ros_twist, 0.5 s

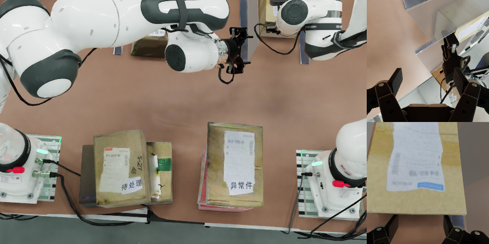R 510 -375 72, 44 -20 -87, -4 -98 20, 71. L 351 -217 186, 43 -67 -60, 81 -1 59, 79. Camera -231 -14 1160, 31 0 -95, 4 -100 1

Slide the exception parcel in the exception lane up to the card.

right_twist: {linear: {x: 0.112, y: -0.002, z: 0.000}, angular: {x: 0.07, y: -0.13, z: 0.02}}
right_gripper: {position: 0.071}
left_twist: {linear: {x: 0.000, y: 0.000, z: 0.000}, angular: {x: 0.00, y: 0.00, z: 0.00}}
left_gripper: {position: 0.079}
